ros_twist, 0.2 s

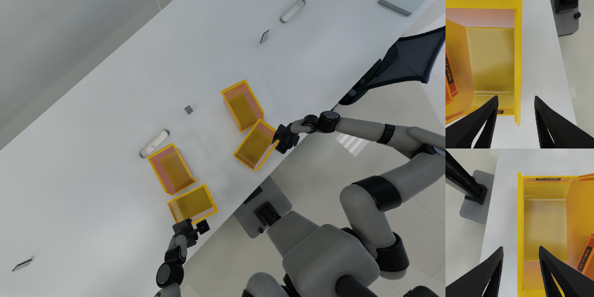R 315 -199 170, -17 47 -87, 95 32 -1, 44. L 249 334 174, -4 -20 -98, -99 17 1, 44. Camera 378 74 965, 9 -7 -99, -58 -81 0

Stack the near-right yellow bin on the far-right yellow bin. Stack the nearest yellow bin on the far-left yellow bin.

right_twist: {linear: {x: 0.000, y: 0.000, z: 0.000}, angular: {x: 0.00, y: 0.00, z: 0.00}}
right_gripper: {position: 0.045}
left_twist: {linear: {x: 0.000, y: -0.002, z: -0.001}, angular: {x: 0.00, y: 0.00, z: 0.00}}
left_gripper: {position: 0.045}
